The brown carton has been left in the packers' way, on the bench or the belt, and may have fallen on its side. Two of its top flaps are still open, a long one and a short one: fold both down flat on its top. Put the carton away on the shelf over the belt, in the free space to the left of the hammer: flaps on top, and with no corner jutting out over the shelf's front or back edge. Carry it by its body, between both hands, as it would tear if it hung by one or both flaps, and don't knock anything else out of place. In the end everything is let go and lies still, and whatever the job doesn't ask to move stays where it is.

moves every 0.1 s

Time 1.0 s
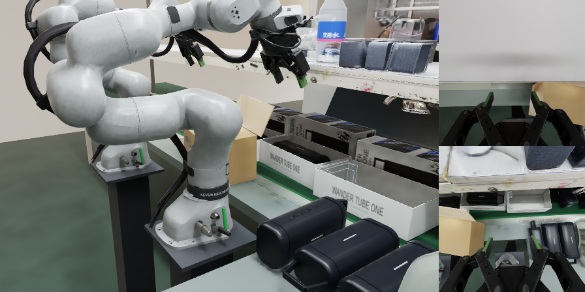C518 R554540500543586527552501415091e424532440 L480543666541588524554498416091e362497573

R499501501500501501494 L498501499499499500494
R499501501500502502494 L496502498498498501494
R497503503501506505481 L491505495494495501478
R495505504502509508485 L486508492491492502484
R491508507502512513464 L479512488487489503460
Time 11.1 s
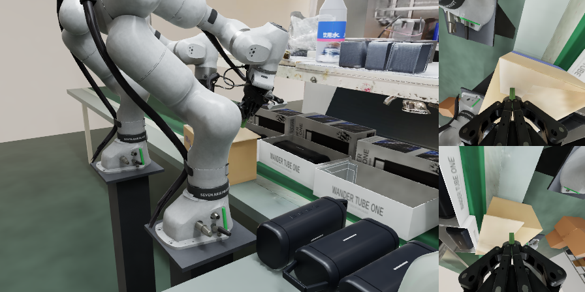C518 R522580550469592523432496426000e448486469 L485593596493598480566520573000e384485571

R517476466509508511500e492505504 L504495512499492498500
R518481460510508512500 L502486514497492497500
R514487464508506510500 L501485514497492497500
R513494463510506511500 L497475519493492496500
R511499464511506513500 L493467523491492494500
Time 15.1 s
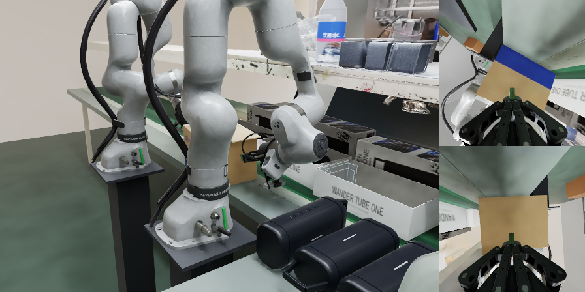C518 R522609545445536575419496442000e513474485 L480608621538547421568544559000e421473623

L501505500
L500504500
L499502499
hold
hold
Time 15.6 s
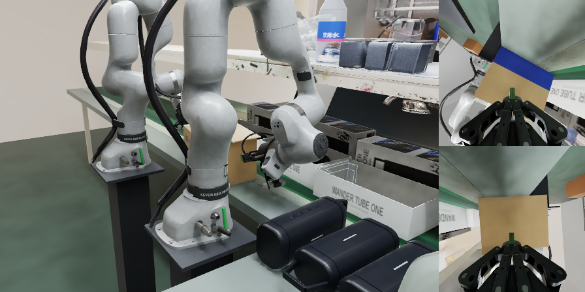C518 R522609545445536575419496442000e513474485 L480609622538549421568543560000e421474623

hold
hold
hold
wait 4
R498500502501500500500 L501499499500501499500
R498500504 L503499497499502499500
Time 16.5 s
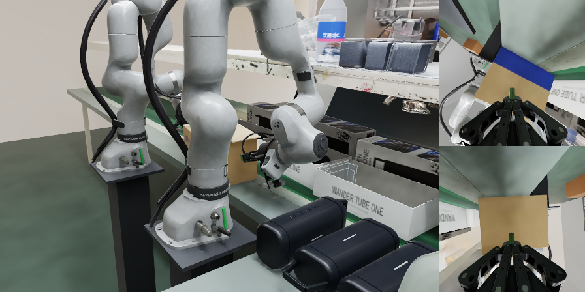C518 R522609545444536575419496442000e513474485 L480610621538548421568543559000e421474623

R496500510504500498500 L506499492498503497500
R495500515505500497500 L509499487497505496500
R495500515505500497500 L508500488496505497500
R494501515505500497500 L509500487496505497500
R495502513505501497500 L509499488495505497500
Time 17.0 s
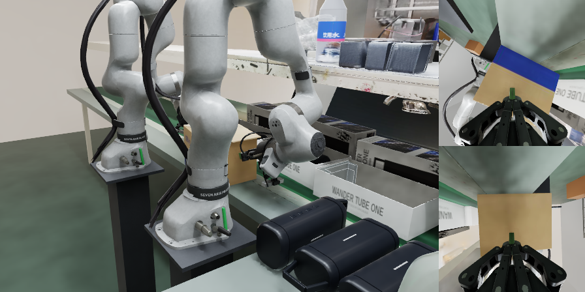C518 R521608549444535575419499441000e513474486 L481610618537547420571541557000e423474623

R496503511505501497500 L509498491496504497500
R496503509504501498500 L509498493496503498500
R496504508503501498500 L509498494497502499500
R496503507502501498500 L508497494497502499500
R496503507 L508497494497502499500
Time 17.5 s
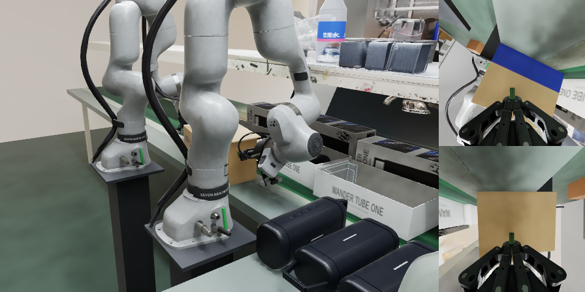C518 R520608551445534576419501441000e513474487 L483610616537545419573541555000e424474624

R496503507 L507497494497502499500
R496504507 L507497494497502500500
R496504506 L508497493497502500500
R496504506 L508497492497502500500
R496504505 L509497491497502500500
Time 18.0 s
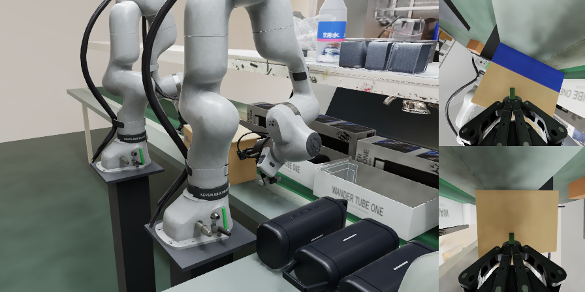C518 R519608552445534576419501441000e513474487 L483610615537545419573541555000e424474624

R496504506 L509497491497502500500
R496504506 L509498491497502500500
R496504506 L509497491497502500500
R496504506 L509497491497502500500
R496504506 L509498491497502500500
R496504506 L509497491497502500500
R496504506 L508498491497502500500
R495503506 L508498491497502500500
R494503506 L507498490497502500500
R494502506 L506498490497502500500
